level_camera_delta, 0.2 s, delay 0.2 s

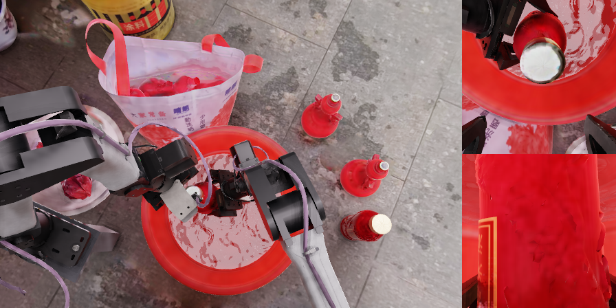R -61 1017 122, -70 69 -19, 20 -7 -98, 77. L -123 842 140, 22 97 8, -73 22 -64, 75. Camera 1146, 0 97 24, 100 0 0

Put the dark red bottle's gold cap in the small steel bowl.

R487477518505499507459 L503504496497501500499
